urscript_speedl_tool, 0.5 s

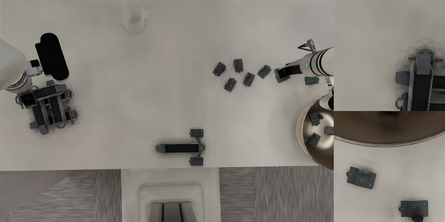R 351 679 146, 4 99 15, -90 10 -43, 30. L -358 609 70, -34 94 -6, 29 4 -96, 44. Camera 720, 0 100 3, 100 0 0

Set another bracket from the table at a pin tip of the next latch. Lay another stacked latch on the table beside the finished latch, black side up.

speedl(in_tool([0.021, 0.000, 0.030, 0.00, 0.00, 0.00]), a=5) # right
rq_move(180) # right
speedl(in_tool([0.073, 0.003, 0.053, 0.00, 0.00, 0.00]), a=5) # left
rq_move(73) # left
